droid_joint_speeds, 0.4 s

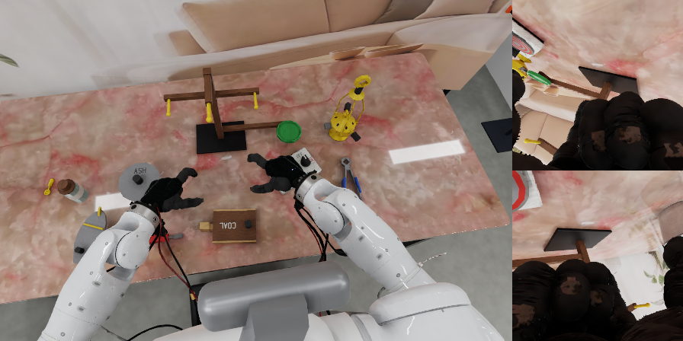R joints -101 -54 70 -110 -44 -4 7, 407 -90 130, 6 84 -54, -100 2 -8, 67, tips -12 -107 205, -9 -192 204, 8 -122 130, 21 -121 123, 31 -118 111. L joints 100 -52 -67 -111 37 4 -9, 396 96 114, 3 -84 -55, 99 11 -11, 68, tips -30 104 193, -26 189 197, -1 122 125, 9 123 120, 18 125 100. Camera 78 -32 914, 40 -7 -91, -17 -99 0

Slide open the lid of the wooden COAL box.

[0.00, 0.18, -0.27, -0.25, -0.43, 0.05, 0.27, 0.49, 0.026, -0.022, -0.005, 0.021, 0.027, -0.004, 0.000, 0.000, 0.000, 0.000, 0.000, 0.000, 0.000, 0.000, 0.000, -0.03, 0.20, 0.29, -0.25, 0.51, 0.25, -0.37, 0.49, 0.024, 0.021, -0.002, 0.021, -0.025, -0.003, 0.000, 0.000, 0.000, 0.000, 0.000, 0.000, 0.000, 0.000, 0.000]
